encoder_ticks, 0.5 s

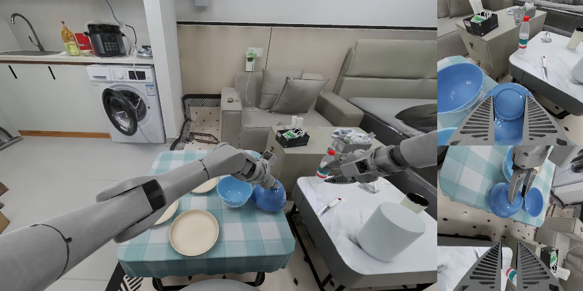R joints -70 -75 23 -106 -12 9 59, 546 -402 256, 57 21 -79, 75 26 61, 30. L joints -1 3 63 -69 -53 48 10, 628 -234 134, 48 -53 -70, -74 -67 0, 62. Base. Camera 44 21 713, 84 -1 -55, 0 -100 2
1253,1200,2312,836,1911,2156,2718,30,2035,2082,2768,1264,1450,2598,2165,62,0,0,2048

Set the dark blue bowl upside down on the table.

1270,1215,2309,833,1901,2157,2734,32,2060,2072,2772,1312,1493,2553,2129,27,0,0,2048
